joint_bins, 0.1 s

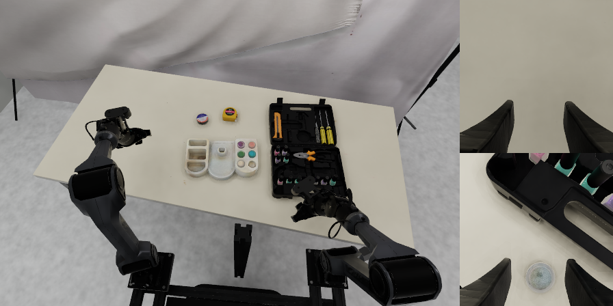R joints 11 68 -15 20 21 -44, 196 -228 60, 38 17 -91, 53 -85 6, 44. L joints 19 105 -72 -1 40 1, 415 386 136, 36 9 -93, 24 -97 0, 39. Camera -132 15 962, 51 1 -86, 0 -100 -2

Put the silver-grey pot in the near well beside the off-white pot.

126 130 130 135 126 119 113 128 128 128 128 128 128 102
